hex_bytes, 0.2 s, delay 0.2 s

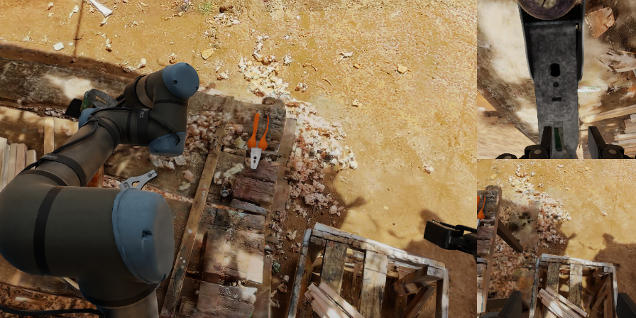R 347 648 189, 8 88 48, 98 2 -20, 88. L -318 957 620, -65 72 24, -35 -1 -94, 36. Camera 1073, 0 90 44, 100 0 0

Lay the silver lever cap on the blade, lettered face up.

80080080080080080000082A82281280784A8E3975
